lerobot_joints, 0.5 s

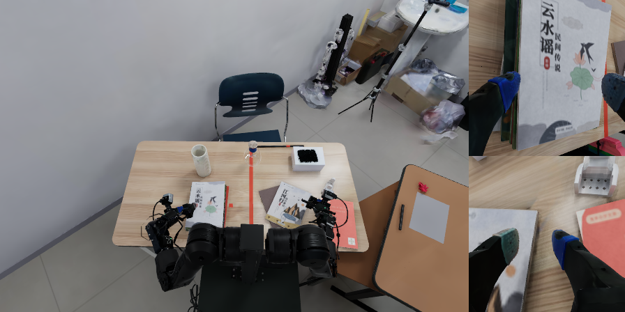R joints -7 24 11 71 41 7 -22, 315 -308 53, 76 -3 -65, -28 -92 -28, 30. L joints 22 -30 -31 85 -75 -31 58, 235 284 128, 67 -45 -60, -2 -81 59, 76. Camera -174 41 1218, 53 3 -85, 3 -100 -2
{"right_j1.pos": -6.7, "right_j2.pos": 24.0, "right_j3.pos": 10.6, "right_j4.pos": 70.6, "right_j5.pos": 41.1, "right_j6.pos": 6.6, "right_j7.pos": -22.3, "right_grip.pos": 32, "left_j1.pos": 22.1, "left_j2.pos": -30.1, "left_j3.pos": -31.4, "left_j4.pos": 84.9, "left_j5.pos": -74.6, "left_j6.pos": -31.5, "left_j7.pos": 58.3, "left_grip.pos": 81}

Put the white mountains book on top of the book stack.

{"right_j1.pos": -1.8, "right_j2.pos": 21.5, "right_j3.pos": 7.2, "right_j4.pos": 60.6, "right_j5.pos": 39.5, "right_j6.pos": 9.7, "right_j7.pos": -16.6, "right_grip.pos": 32, "left_j1.pos": 21.8, "left_j2.pos": -27.2, "left_j3.pos": -26.9, "left_j4.pos": 98.5, "left_j5.pos": -74.7, "left_j6.pos": -16.3, "left_j7.pos": 60.7, "left_grip.pos": 89}
